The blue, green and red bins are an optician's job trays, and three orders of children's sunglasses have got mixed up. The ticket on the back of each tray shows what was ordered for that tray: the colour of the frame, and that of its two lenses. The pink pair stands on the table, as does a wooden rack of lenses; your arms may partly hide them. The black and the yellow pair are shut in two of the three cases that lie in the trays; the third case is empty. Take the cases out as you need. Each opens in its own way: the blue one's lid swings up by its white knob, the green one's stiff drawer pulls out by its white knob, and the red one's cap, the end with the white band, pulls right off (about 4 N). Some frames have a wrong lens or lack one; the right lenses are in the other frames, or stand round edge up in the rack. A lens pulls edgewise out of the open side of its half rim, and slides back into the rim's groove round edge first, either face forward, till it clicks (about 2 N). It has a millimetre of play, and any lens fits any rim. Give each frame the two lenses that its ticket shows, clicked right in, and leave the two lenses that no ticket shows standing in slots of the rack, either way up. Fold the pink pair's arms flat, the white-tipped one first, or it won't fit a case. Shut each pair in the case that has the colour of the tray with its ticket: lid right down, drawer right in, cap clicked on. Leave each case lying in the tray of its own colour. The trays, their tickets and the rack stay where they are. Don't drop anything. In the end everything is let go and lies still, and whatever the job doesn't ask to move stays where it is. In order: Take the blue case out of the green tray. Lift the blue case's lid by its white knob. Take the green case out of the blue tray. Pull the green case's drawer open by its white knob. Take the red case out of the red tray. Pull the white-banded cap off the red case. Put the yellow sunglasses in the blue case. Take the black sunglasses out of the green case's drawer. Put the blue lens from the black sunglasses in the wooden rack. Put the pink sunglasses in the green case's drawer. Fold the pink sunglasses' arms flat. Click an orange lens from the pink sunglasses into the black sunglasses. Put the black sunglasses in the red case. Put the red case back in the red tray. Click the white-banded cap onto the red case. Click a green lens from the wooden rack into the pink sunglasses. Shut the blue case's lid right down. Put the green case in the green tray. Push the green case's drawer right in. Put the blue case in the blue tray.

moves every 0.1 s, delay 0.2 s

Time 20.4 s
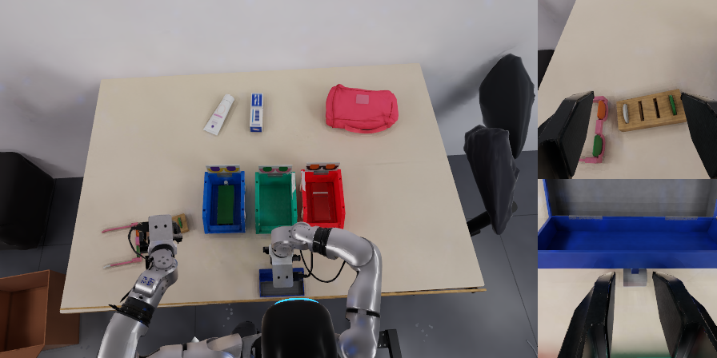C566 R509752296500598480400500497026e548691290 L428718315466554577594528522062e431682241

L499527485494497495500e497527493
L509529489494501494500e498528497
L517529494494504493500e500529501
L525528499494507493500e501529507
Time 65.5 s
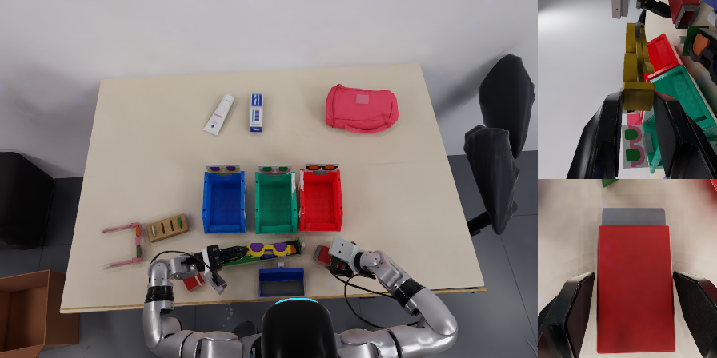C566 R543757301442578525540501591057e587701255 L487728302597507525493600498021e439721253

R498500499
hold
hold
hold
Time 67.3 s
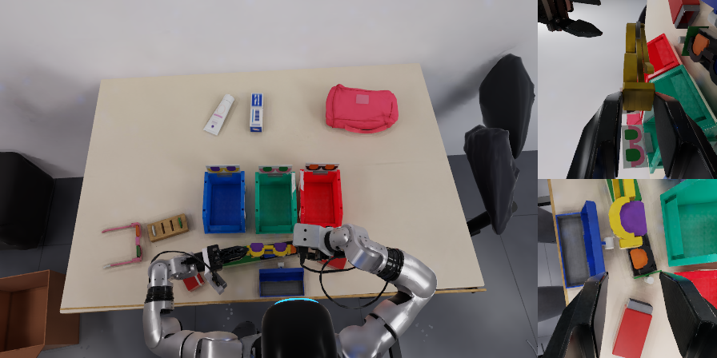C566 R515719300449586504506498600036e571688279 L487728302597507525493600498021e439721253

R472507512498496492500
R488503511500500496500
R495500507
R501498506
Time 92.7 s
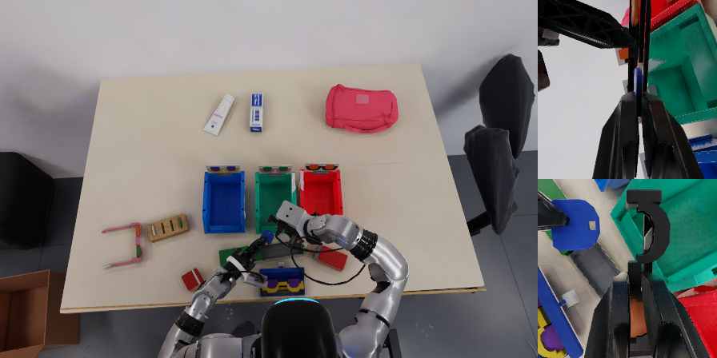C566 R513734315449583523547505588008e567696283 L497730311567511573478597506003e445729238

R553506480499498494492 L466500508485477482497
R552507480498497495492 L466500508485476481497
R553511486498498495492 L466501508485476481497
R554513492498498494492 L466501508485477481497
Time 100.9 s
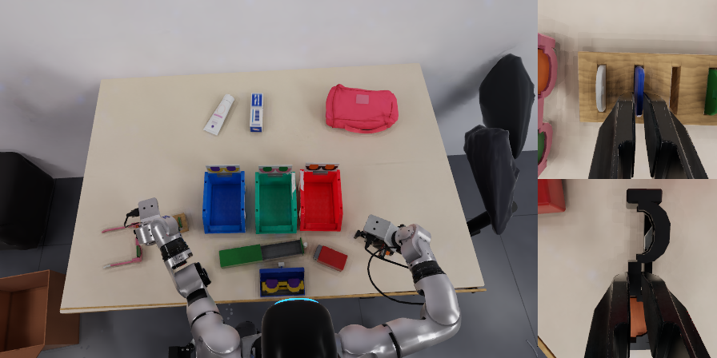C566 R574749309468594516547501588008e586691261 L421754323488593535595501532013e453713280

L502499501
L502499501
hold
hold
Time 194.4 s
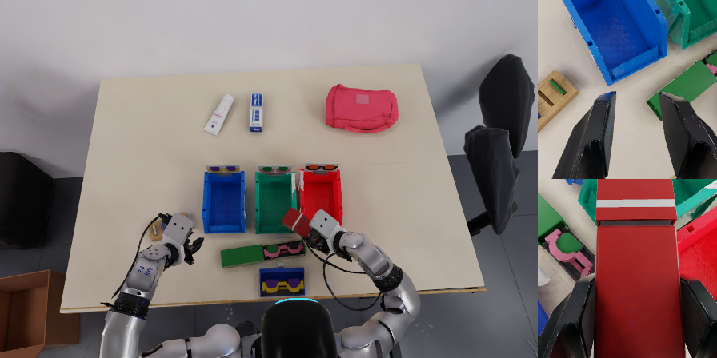C566 R527734316441567545561500579045e575715269 L453720309533576556590493456030e433676244

R512501511499520500490 L474528513495479503500
R502499503499507501490 L483512506498489502500
R499498500e509492498 L492501500499492502500
R502499507501510501490e503496500 L487516507497483502500e496566511
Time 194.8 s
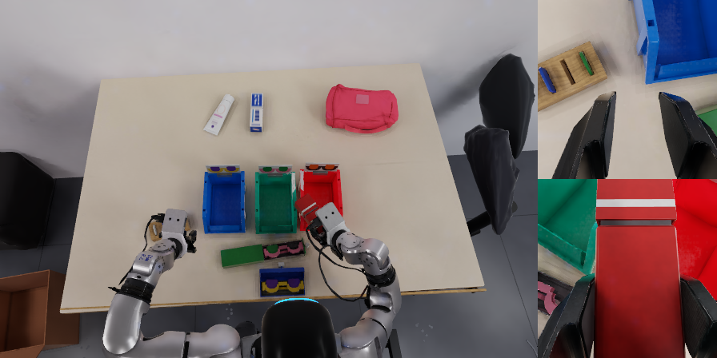C566 R532735322460567562584499554045e569720271 L445732315512580558599494487030e431686251

R506500515501521502490 L479529516496471504500e502587522
R505501517500527504490 L463526522499461503500e510578520
R511501518500530502490 L455509523502465507500
R511500519501531502490e488503507 L467511513498478508500
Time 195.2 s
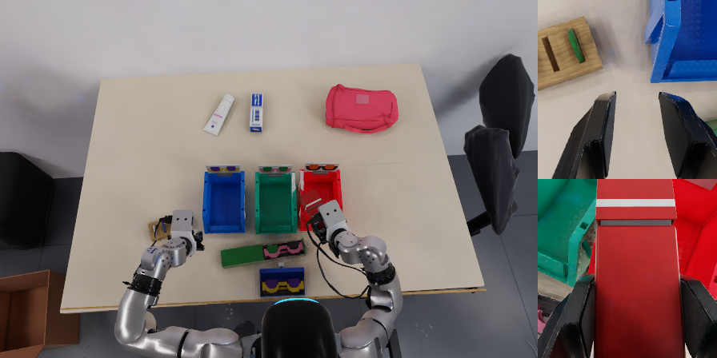C566 R535735326471566569592498539045e569720271 L445744318504585553600493505030e431699256

R508500515501524502490e490501507 L483509505498489505500
R505500511500517501490 L491505501498495504500e506511505
R500500506500508501490 L495502499499499503500e505510502
R499498503501503500490 L496499499
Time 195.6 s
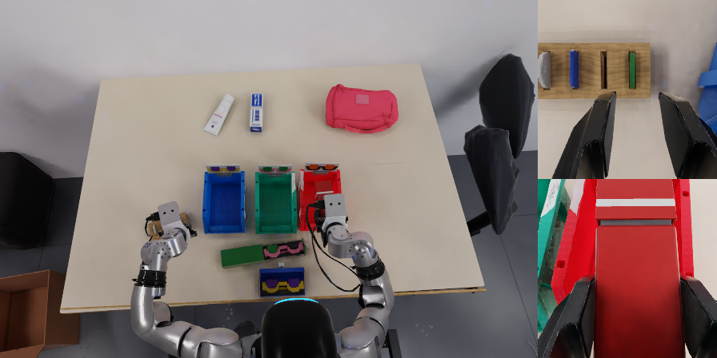C566 R539736332496566575600501504045e565722273 L436747322485585551595499531030e435709260

R498498501 L494498499500500503500
R497498501 L498500499
R497498501
R497499500
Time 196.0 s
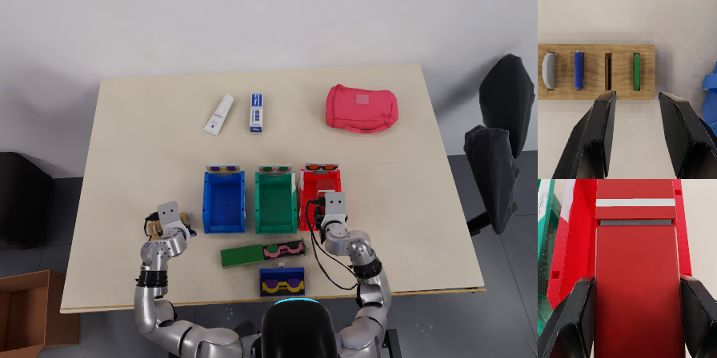C566 R539736333499566575600502500045e564722273 L436747323484584551595499531030e436711261

R497498500
R498498500
hold
hold
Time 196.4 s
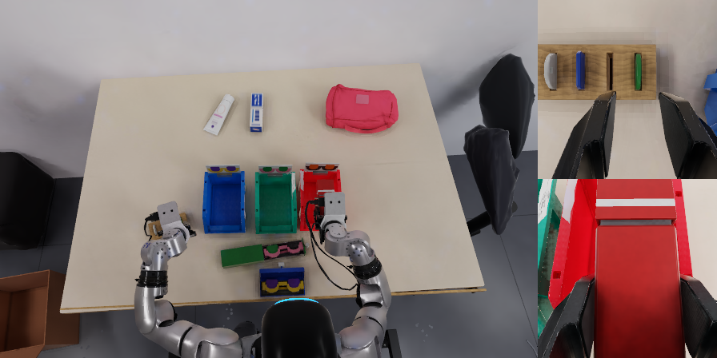C566 R539735333499565576600501501045e563722274 L435747322483584551595500531030e436711261

hold
R498506507496501500490
R497512513492502500490
R498519517489503500490
R500523516488503499490
R501523511491502499490
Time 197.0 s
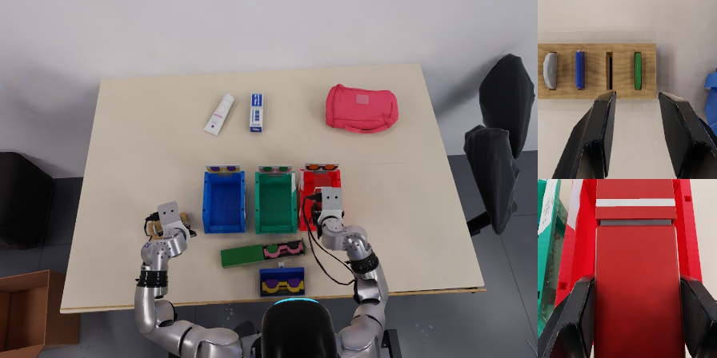C566 R537737337499570572600502500045e561720276 L435747322483584551595500531030e436711261

R503523507494502499490
R503525503497501499490
R502525501
R502519500
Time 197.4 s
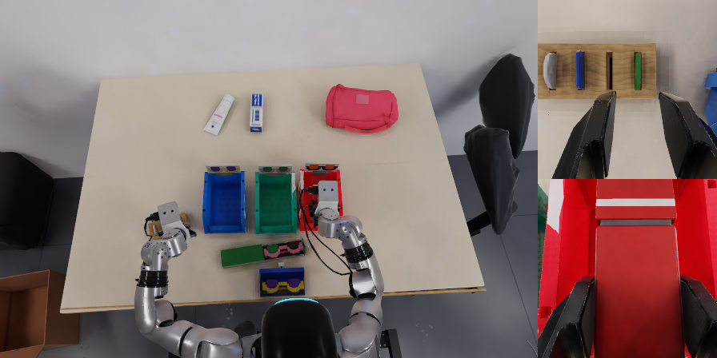C566 R537745340501575566600501498045e559719279 L435747322483584551595500531030e436711261

R501516500
R501515501
R501516500
R502513500
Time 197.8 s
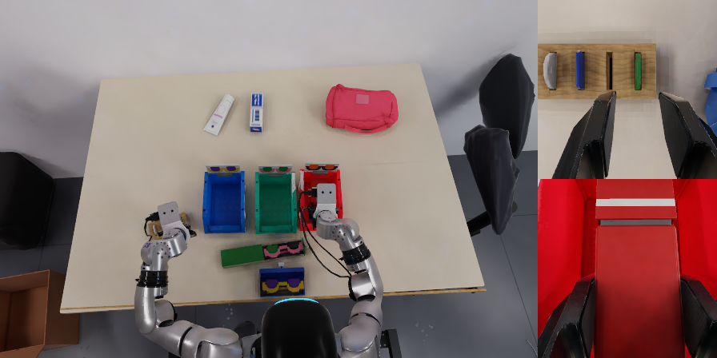C566 R537751340501575566600500498045e559720278 L435747322483584551595500531030e436711261

R502511500
R502510500
R502510500
R501511500
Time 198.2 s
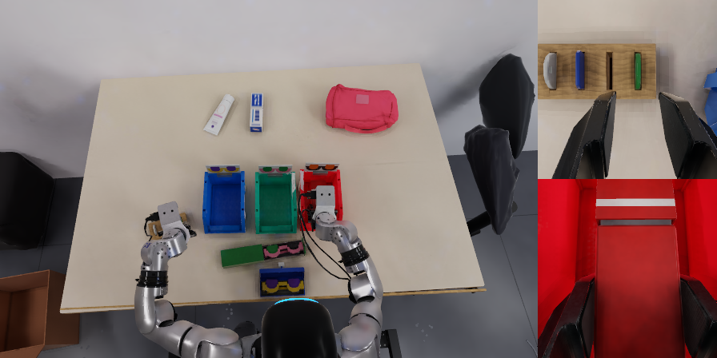C566 R537754340501575566600500498045e559721277 L435747322483584551595500531030e436711261

R502510500
R502507500
R502504500
R502503499
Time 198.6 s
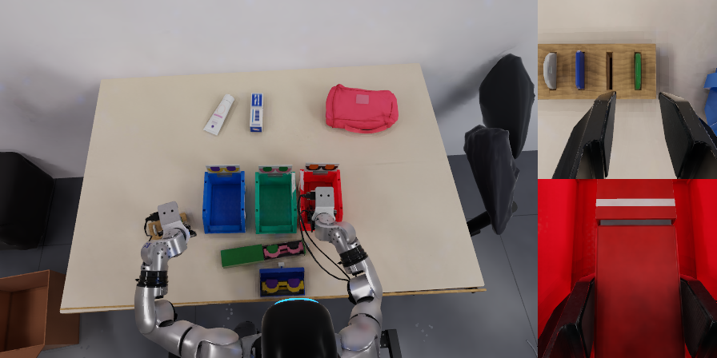C566 R537757341501575566600500498045e559722277 L435747322483584551595500531030e436711261

R501502499
hold
R501502499
hold
R501501500500501500514
R501500500500501500512
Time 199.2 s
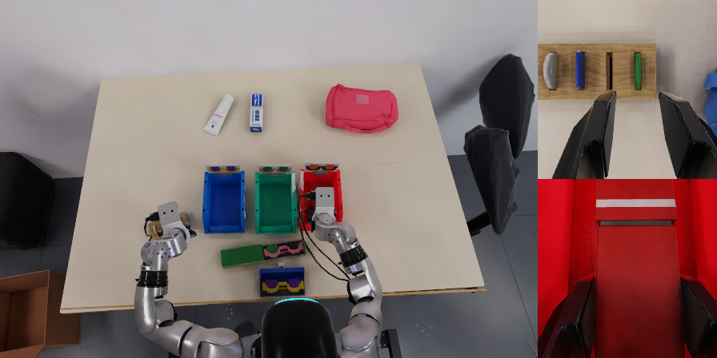C566 R537757341501575566600500498045e559722277 L435747322483584551595500531030e436711261

R501500500500500500509
hold
hold
hold
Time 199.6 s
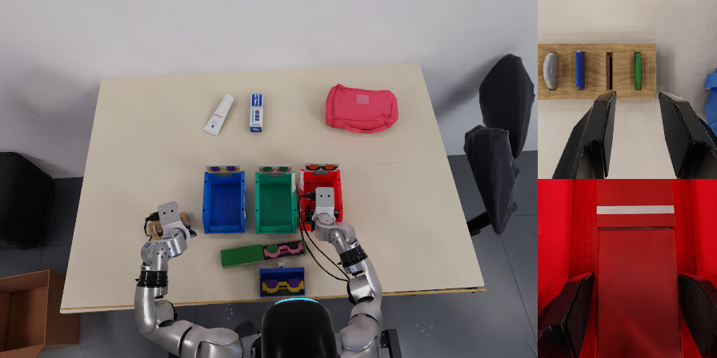C566 R537757341501575566600500498056e559722276 L435747322483584551595500531030e436711261

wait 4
R500489491 L499506505500499500483
R499480485 L499510509500499500483
R496480485 L497510509500499500491
R495481488504497502500 L496509507
R497483488507496501500 L497508506e507507507
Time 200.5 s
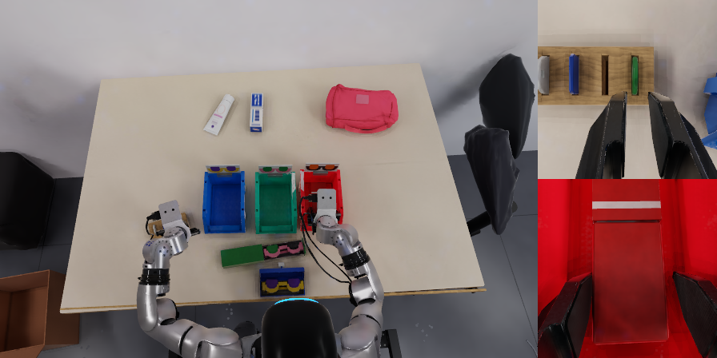C566 R538753338503575566600499497056e560723275 L436749324484584551595500531014e437712262

R496482489508495501500 L498507506e508508507
R495486493506495501500 L497503504
R496489494505496502500 L495501504
R497492494504496502500 L498502504
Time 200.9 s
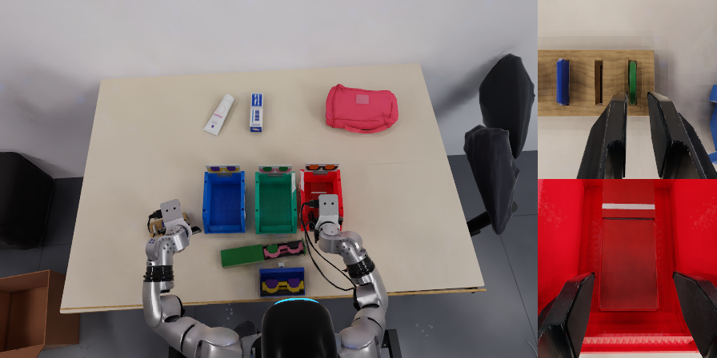C566 R538748334500570571600499501056e563724272 L435752326484585551595499531014e439714264

R497492494504496502500 L499502504
R496492495504496501500 L500503503
R496492494504497501500 L500503503
R497492494504497501500 L500503504
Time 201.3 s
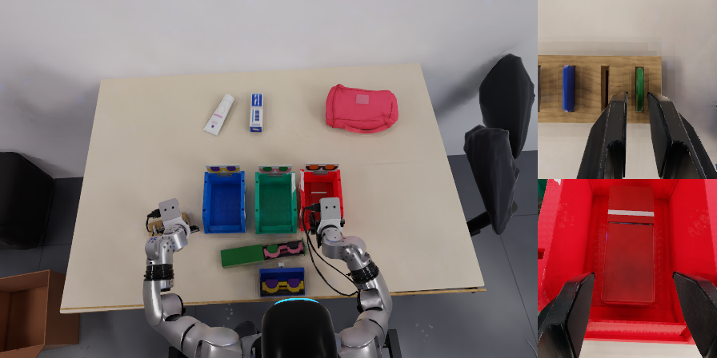C566 R538745332497566575600500505056e565725270 L434753327483584551595500532014e439714265

R498495496503498501500 L500502503
R498498498 L500500503500500501486
R498500499 L501499502500500501486
hold
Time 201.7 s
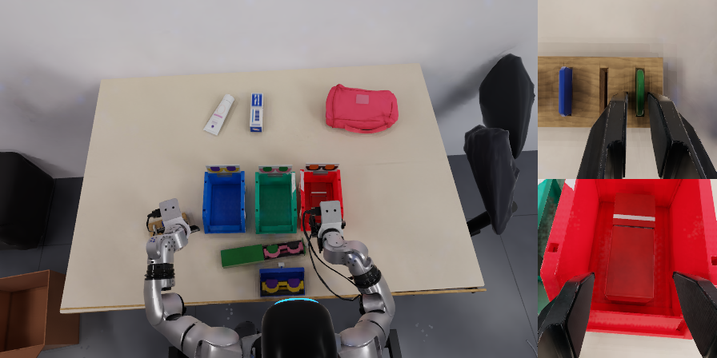C566 R537743331495563578600499508056e566725268 L434754327483584551595500532009e440714265

hold
hold
hold
hold
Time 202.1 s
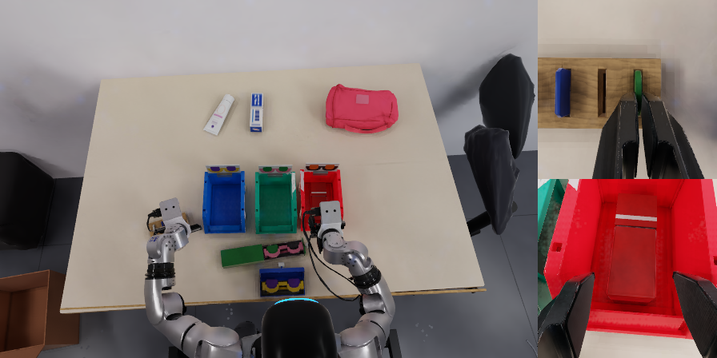C566 R537743331494563578600500508056e566725268 L434754327483584551595500532004e440714265

hold
hold
R494495498500495507470 L500494500
R488491496501491513470 L500489500
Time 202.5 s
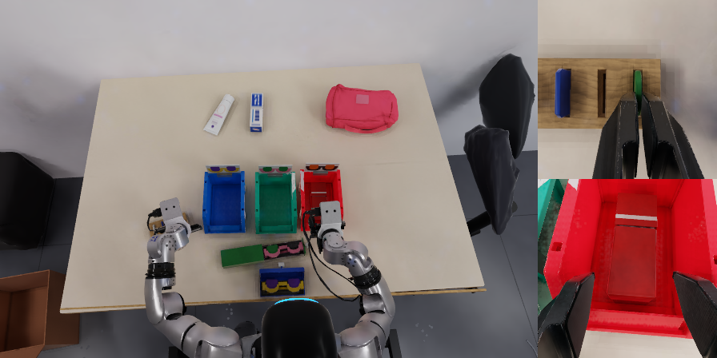C566 R537743331494563578600500508056e567725267 L434754328482584551595501532004e440714265

R480484493501486521483 L500485499
R475480491501482526500 L500483499
R473476491501480529500 L500482499
R473476490501479530500 L500481500
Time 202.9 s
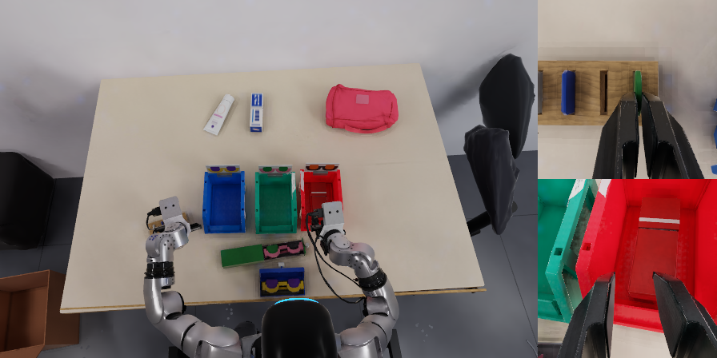C566 R532739329474560576597517519026e569725266 L434751327482584550595501532004e440713266

R473477490501480530500 L508477498504504492497
R475478490501480530500 L515474496508508485497
R476477491501481530500 L523472495512512478497
R477477491501481529500 L529472495515515474497
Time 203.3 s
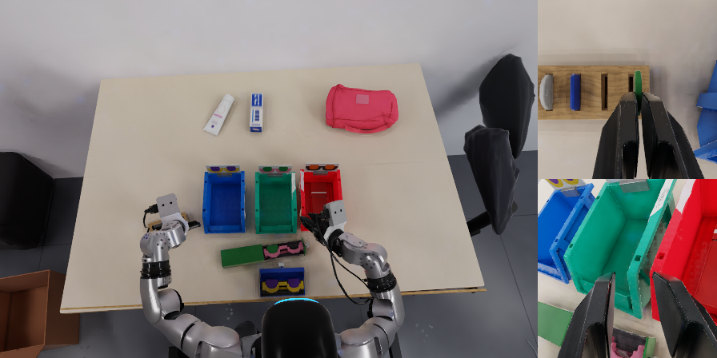C566 R521730324432539562572553545026e571725264 L436743327489583554596493529003e438711265

R477478491500481529500 L531470495516516472497
R477477491501480529500 L530468495517516472497
R476478491501480529500 L529468495517516472497
R477479490501480529500 L528470494516516473497
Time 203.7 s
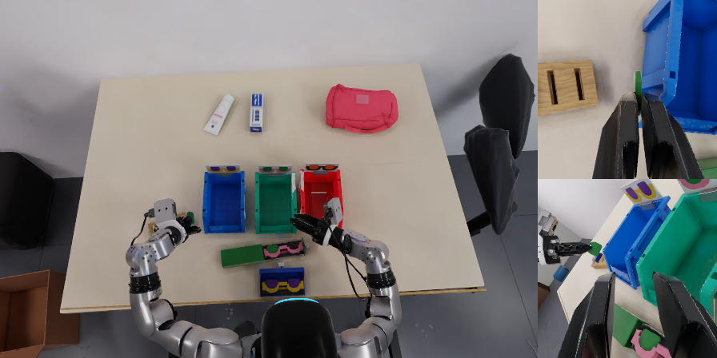C566 R513721321410509544536573559026e568726265 L447735325527570566591458506003e436712259

R482484492500484522500 L535473494516516473497
R487489495500489516500 L540476493515516473497
R493495497500494508500 L546477493516515472497
R497498499500497503500 L549479493516515472497
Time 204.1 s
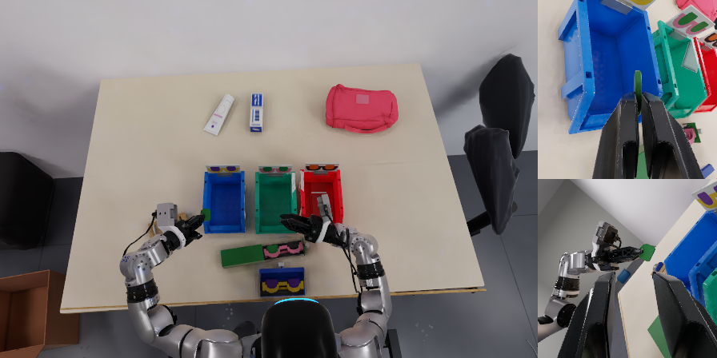C566 R506715318405481525501578563026e564726268 L460726324560541568570432480004e437716257

L552480493516515473497
L552482493516515474497
L554483492515516474496
L554483492515516474497
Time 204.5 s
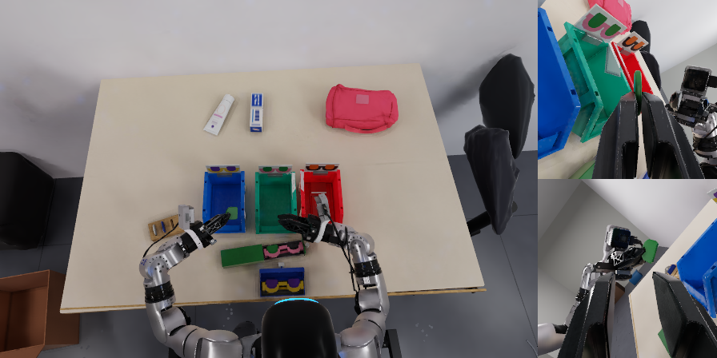C566 R506715317405478523497578562026e563726269 L477720323578508562542420457004e443724257

L542486493512513480497
L530492494509509486497
L516497496504505493497
L508500497501503496497
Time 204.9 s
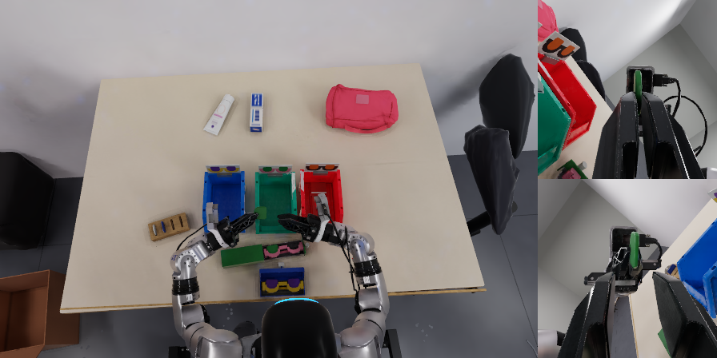C566 R505714317405478523497578563026e563726269 L494714321585475546510421439004e452730260

L503500498
L503500498
L503500498
L503500498
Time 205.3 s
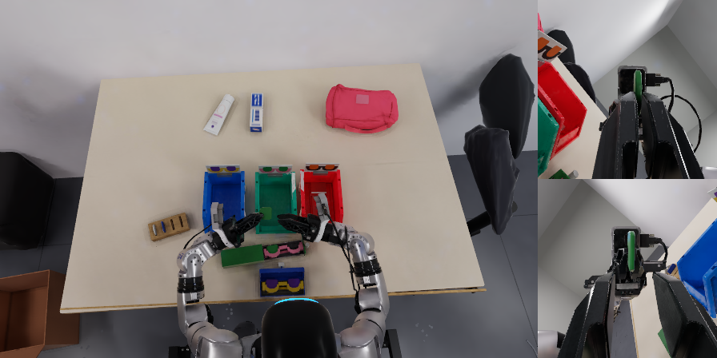C566 R505715317405479523497578563026e563726269 L496714321585470543505423437004e454731260

L502500498
hold
hold
hold
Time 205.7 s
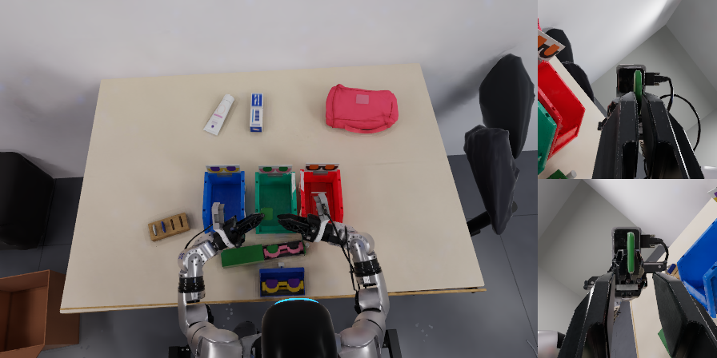C566 R505714317405479523497578563026e563726270 L497714321585470543504423437004e454731260

R495497502500500501488
R491496503500500501488
R489496504499500501493
R492497503
R493498503
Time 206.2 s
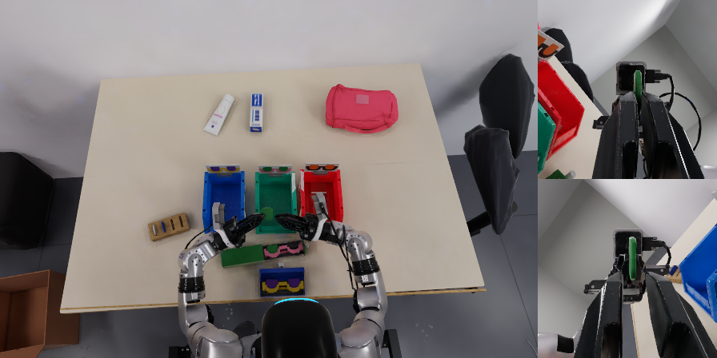C566 R503713318405478522497578563015e562726271 L497714320585470542504423437004e454731260

R492498502
R491498502
R491498502
R494499502500501500486
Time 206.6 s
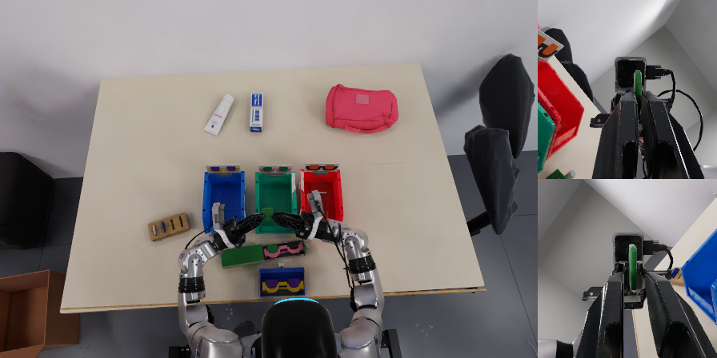C566 R501713319405478523497578562014e560726272 L497714320585469542504422437004e454731260

R497499501500501500486
hold
hold
hold
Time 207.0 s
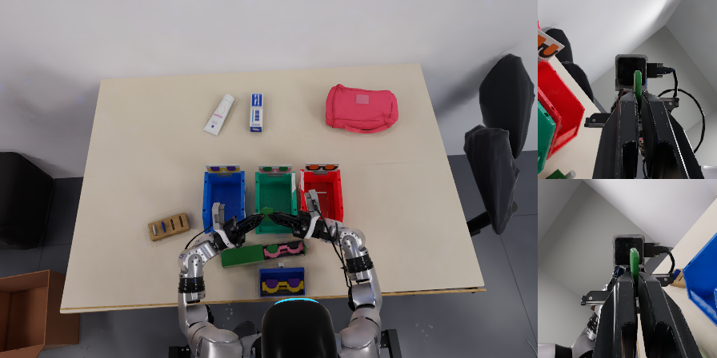C566 R499712319405478523497578562003e559726272 L497714320585469543504422437004e454731260

hold
hold
hold
hold
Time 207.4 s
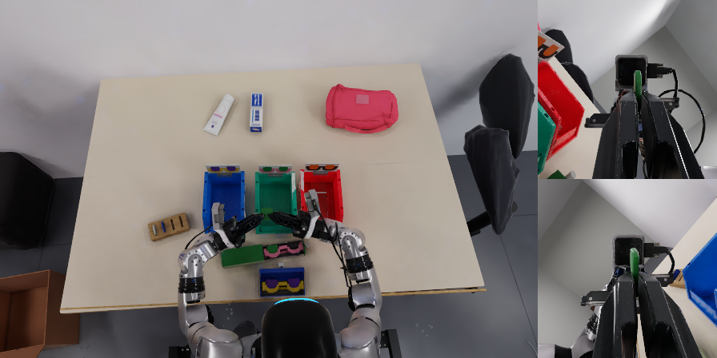C566 R499712319405478523497578562003e559726272 L497713320585469543504423437004e454731260

L500500500500500501514
L500500500500500501511
L500500500500500500507
hold
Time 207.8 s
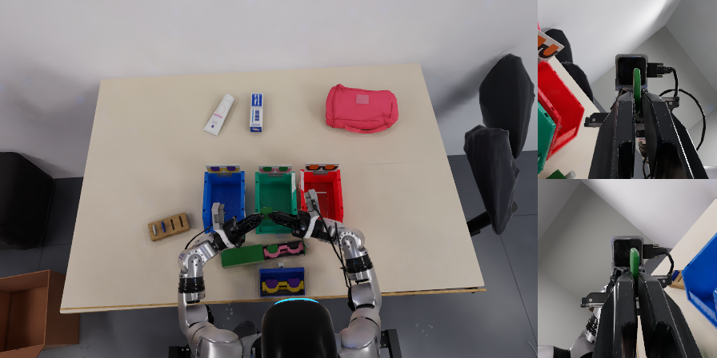C566 R499712320405478524498578562003e559726272 L497714320585470542503422437013e454731260

hold
hold
hold
hold
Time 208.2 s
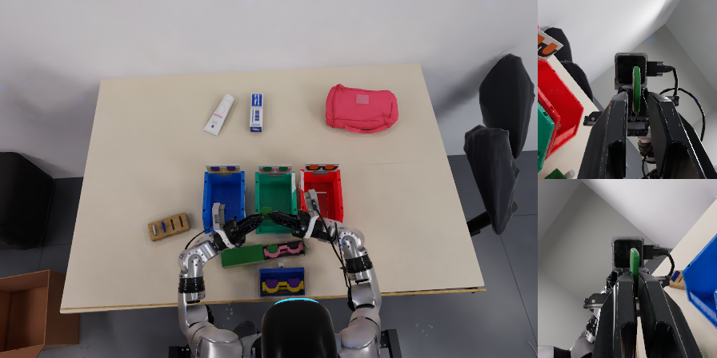C566 R499712319405478524497578562003e559726272 L497713320585469542503423437013e454731260

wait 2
R506502498 L492503497
R511503497 L485505493
R525506495503502490497 L485512490502503508500
R536507494505504480497 L489516490505506516500
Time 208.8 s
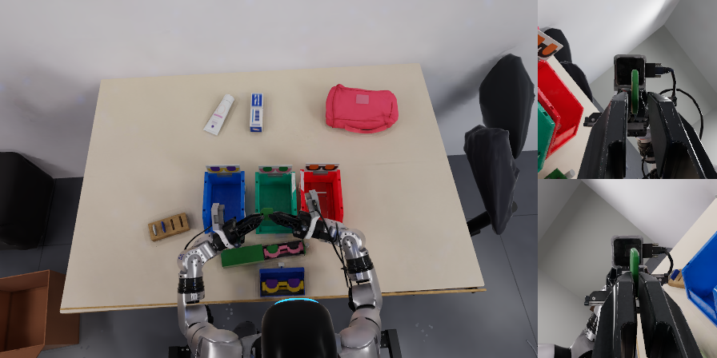C566 R500713319405478523497579562003e561726271 L496714320585469542503423437013e453731260

R543508492507505472497 L499522492506509524522
R542507491507505470497 L507523493507510528522
R544507492507506469497 L510523495508511530512
R545508493507507469497 L511523494508511530500
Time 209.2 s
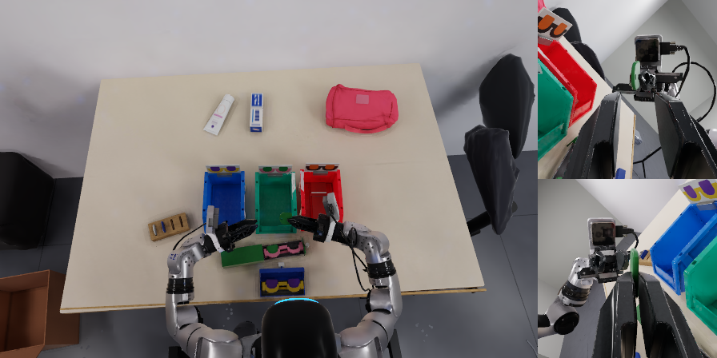C566 R515717317404507528525570567003e572720267 L493720316594488532514429431033e447726260

R546509493508507469497 L511523495508511530500
R547509495508507469497 L510524495508511530500
R548509496509508468497 L509524495508511531500
R548508497509508468497 L508524495508511531500
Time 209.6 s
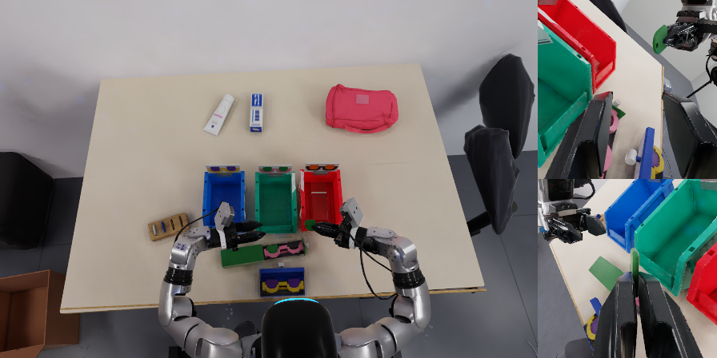C566 R531721313416540536553548570003e582710261 L497727314596520518526444421035e444720266

R539505499508506474497 L507524496508511531500
R530502501507505481497 L505524497508510531500
R518500503504504491497 L504525497508510531500
R511497504503503496497 L504524497509509531500
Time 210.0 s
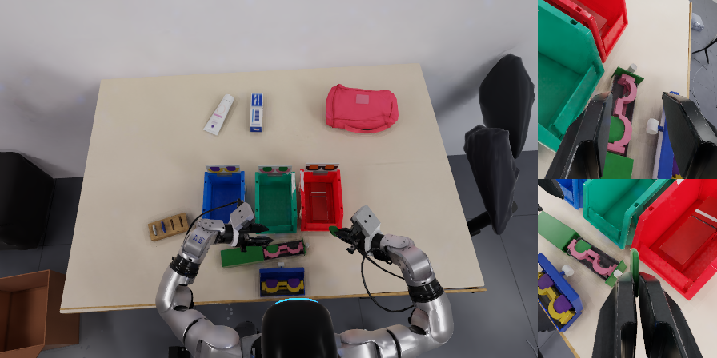C566 R543724311432560543567525570003e587703256 L501732312588548508529460413035e445714271

R507496506503503498497 L504523498509509531500
R507497506503503498497 L505523498509510531500
R507497505502503498497 L504523500509510531500
R507497505502503499497 L503523500509509531500
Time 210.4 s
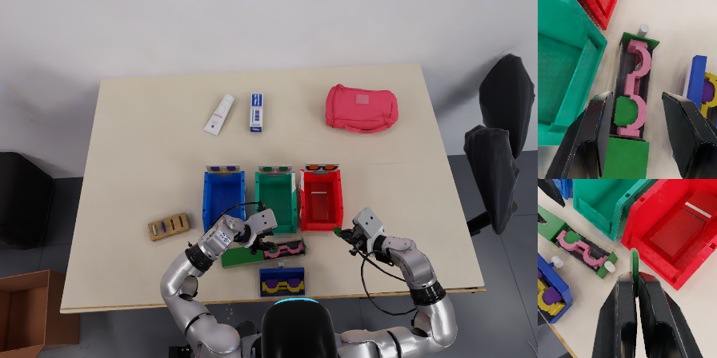C566 R545724311436562545569521570003e587701255 L504740310562578502526482405035e450708280

R506498504 L501518502508506524500
R504499503 L498512504507503518500
R502500501 L496505506505500510500
L497501507504499505500
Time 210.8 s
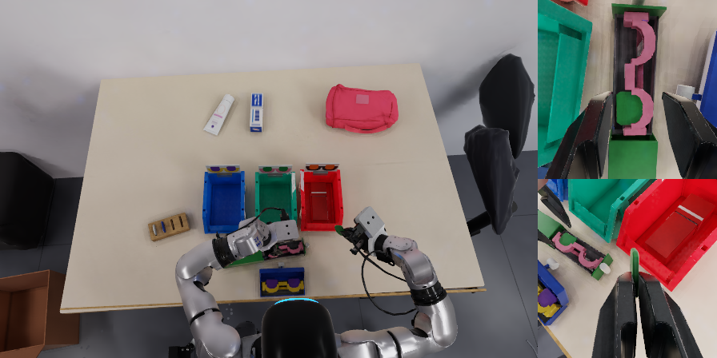C566 R547723312437562547570519569003e587701255 L506747308537593502517495402035e458704286

L498498508503498501500
L500497508503498500500
L500496508503498500500
L500496508503498500500
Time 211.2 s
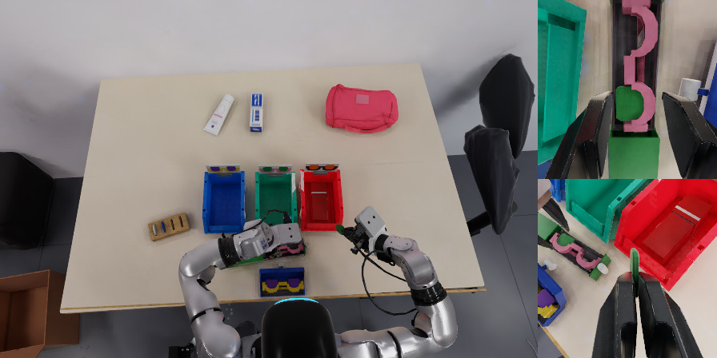C566 R547723312437562547570519569003e587701255 L506748308533594502516497401035e459703287

L500496506503499500500
L501497504
L501498502
hold
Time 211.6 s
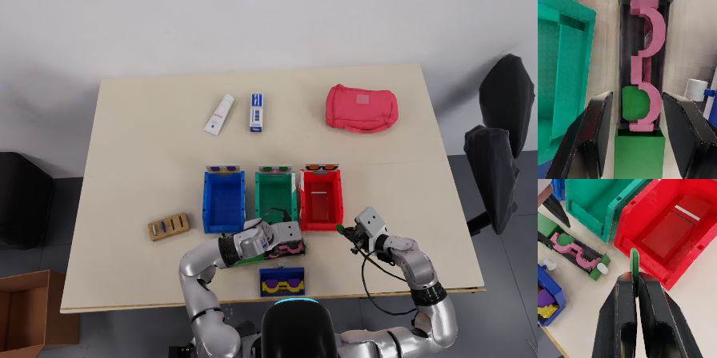C566 R547723312438562547570519569003e587701254 L505747310532594504517499402035e459703287

hold
hold
L504507500500500499481
L507512499499500498481
L506512499499500498490
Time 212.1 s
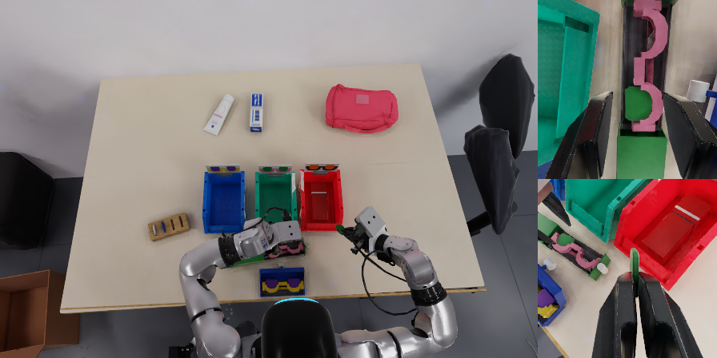C566 R547723312438562547570518569003e587701254 L506747310533594505518500402031e460703287

L504511500
L503511500
L503512499
L501510499
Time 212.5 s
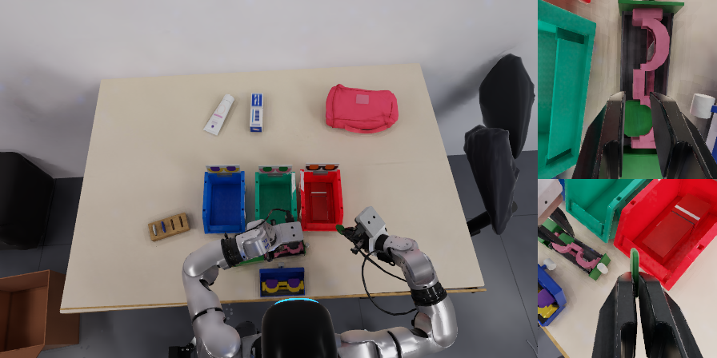C566 R547723312438562547570519568003e587701254 L508751310535594506517499402017e461706286

L502509499
L502510499
L502511498
L501510498
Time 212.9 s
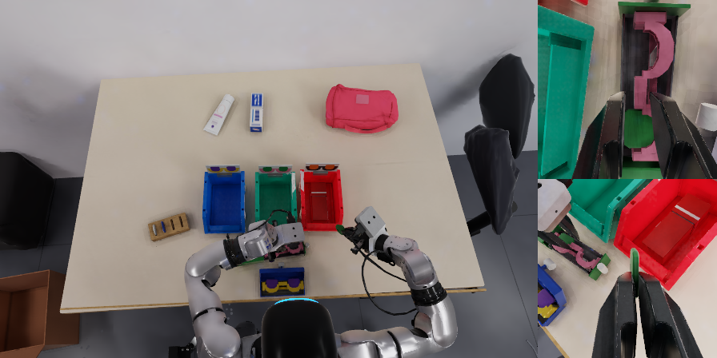C566 R547723312438562547570519568003e587701254 L510753310535594506518500402017e462708286

L500507498499500500483
L500505498499500500483e499497501
L499504498499500500492e498496501
L498504497498500500492
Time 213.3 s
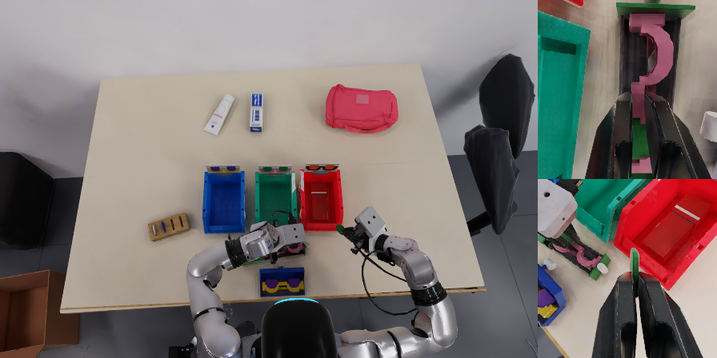C566 R547723312438562547570519568003e587701254 L510754311535593507518500402008e463708286

L498504497498500500492
L498504497
L498504497
L498503497
